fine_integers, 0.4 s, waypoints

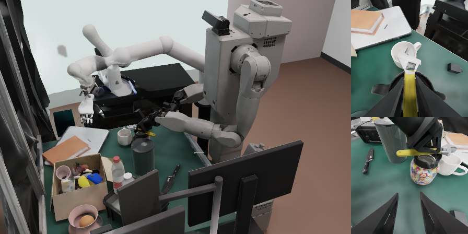R 361 -184 133, 72 51 -47, 58 -81 0, 44. L 531 -164 144, 49 -57 -66, -76 -65 0, 22. Camera 873 1507 1388, -27 -78 -56, -94 33 0
36110,-18425,13308,-23401,-7520,-13995,4363,53063,-16442,14450,23507,-10782,10605,2201

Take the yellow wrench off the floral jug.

36116,-18449,13302,-23410,-7527,-13997,4382,53083,-16459,14277,23515,-10768,10629,3465
